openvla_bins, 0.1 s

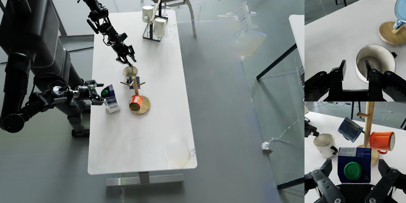R -251 -53 1425, 78 -7 62, 40 81 -42, 89. L -123 -240 1624, 58 69 44, -58 73 -37, 40. Camera 1443, 0 -46 -89

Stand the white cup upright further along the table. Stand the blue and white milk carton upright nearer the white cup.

133 129 134 128 128 128 255 131 133 132 128 128 128 114
